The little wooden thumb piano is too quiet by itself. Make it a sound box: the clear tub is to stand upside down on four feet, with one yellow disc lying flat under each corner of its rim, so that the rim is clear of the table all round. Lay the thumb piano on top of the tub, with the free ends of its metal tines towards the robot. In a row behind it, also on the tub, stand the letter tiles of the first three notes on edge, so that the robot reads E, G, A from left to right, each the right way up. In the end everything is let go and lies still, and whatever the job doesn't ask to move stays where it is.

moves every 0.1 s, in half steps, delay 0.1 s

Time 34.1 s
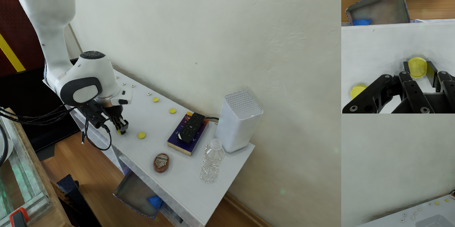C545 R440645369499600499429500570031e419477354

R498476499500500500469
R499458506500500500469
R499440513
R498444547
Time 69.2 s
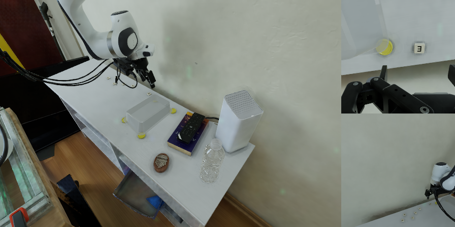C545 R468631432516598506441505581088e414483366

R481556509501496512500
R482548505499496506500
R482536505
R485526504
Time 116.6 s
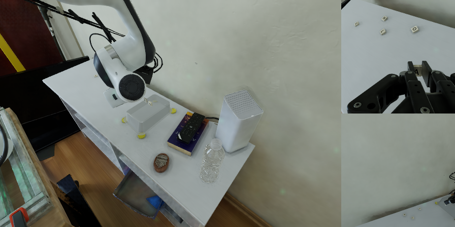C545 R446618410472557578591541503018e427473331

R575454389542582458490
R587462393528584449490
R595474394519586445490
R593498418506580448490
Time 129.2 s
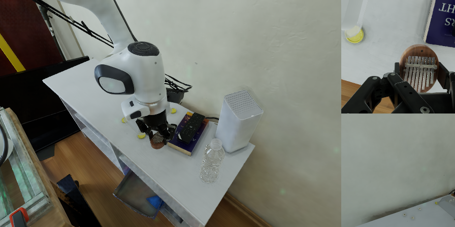C545 R482629347503600501592498461056e417471349

R404430660500560504490
R408442651500560504490
R427474614499550506490
R444500582499540506490
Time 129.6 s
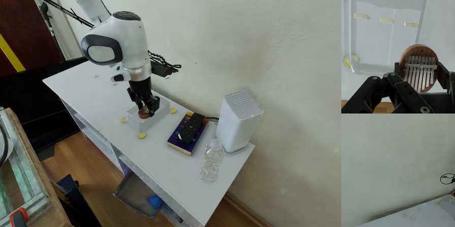C545 R470620375503600501578499437056e401465360

R468522536497528505490
R489536506498518504490
R501542494497512503490
R506542496497508501490
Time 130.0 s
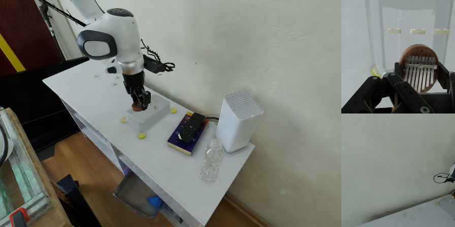C545 R464622382501600501569500428056e397466364

R509532500
R512522503
R512512503
R511508505
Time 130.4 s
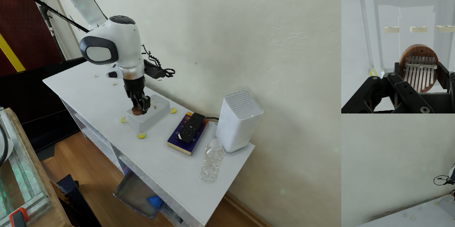C545 R463626381500600500568500426056e398468366

R511506505
R509506504
R508506502
R506504501
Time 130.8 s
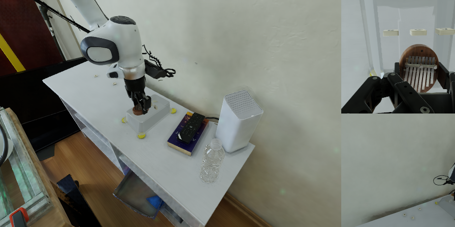C545 R464626382500600500568500426056e399469366

R504502500
hold
hold
hold
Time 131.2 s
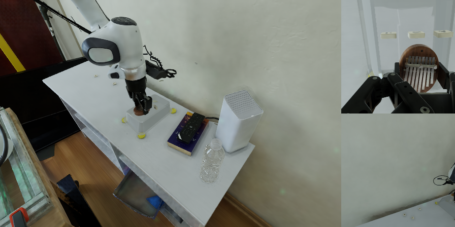C545 R465627382501600500568499426056e399470367

hold
R498498499500500500524
R498498499500500500524
R498488499500500500524
R497478501500500500518
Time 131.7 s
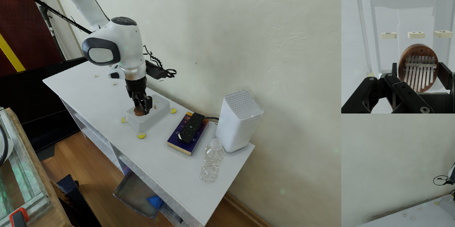C545 R465627382501600500568499426062e399470367

R497456501500500500510
R496432498
R491424496502500501500
R477422492504500502500
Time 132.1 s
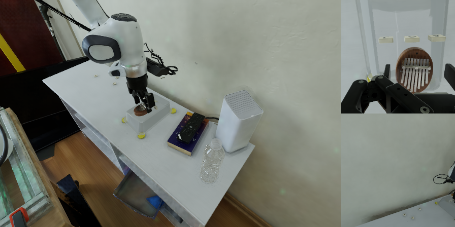C545 R467623383503600500567498426080e398468366

R457412478511498496500
R443402465516498490500
R432384451524498482500
R422372444528496478500
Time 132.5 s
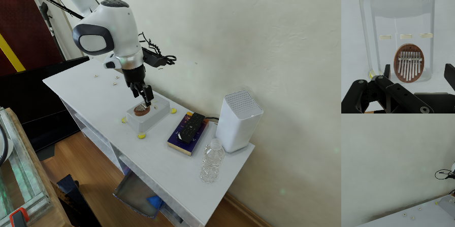C545 R467613381509600505566498425080e393460359

R421390452527494484500
R426412464523494489500
R445442477516494494500
R463464485510494498500
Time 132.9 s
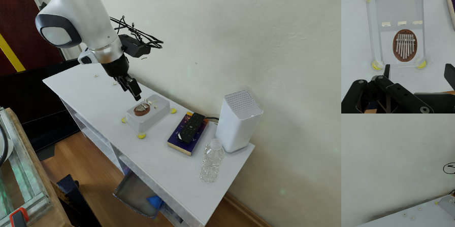C545 R460600375518597515565499424080e387449344

R473480492504494500500
R480488495504494502500
R483492494
R485492495
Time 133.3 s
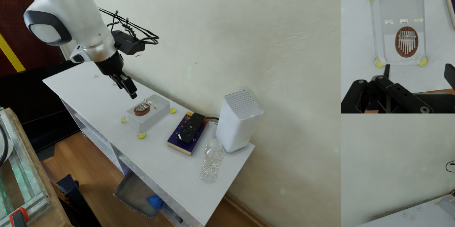C545 R458597374519597517566500425080e385447339

R486492496
R490492498
R494494499
R496498500
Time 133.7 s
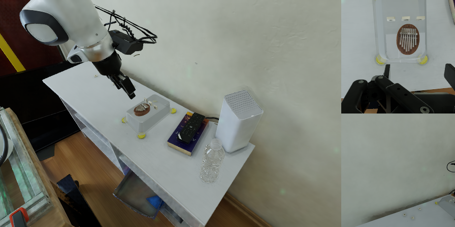C545 R457596373519597518567501426080e384446337

hold
hold
R499504502
R501504503
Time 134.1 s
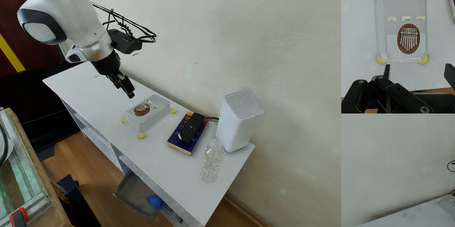C545 R456596373519596519568501426080e384445336

R501504503
R501504503
R502504501
R502502501
R504502502
R504502502
R504502502
R504502502
R504502502
R504502500
R503502499
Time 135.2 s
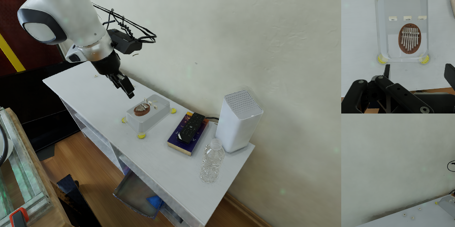C545 R456596374518596519568502426080e384445336

R503504499
hold
hold
hold
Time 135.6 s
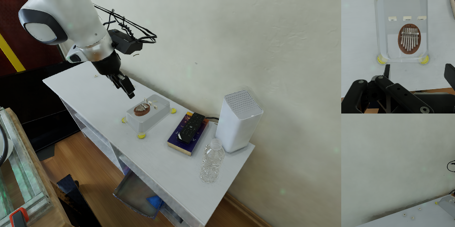C545 R456596374518597519568502426080e384446336

hold
hold
hold
hold
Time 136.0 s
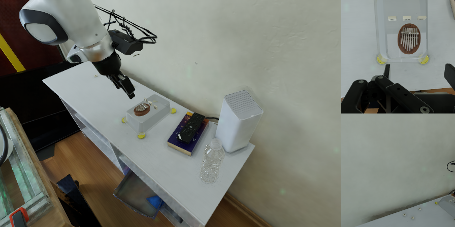C545 R456596374518597519568502426080e384446337

done
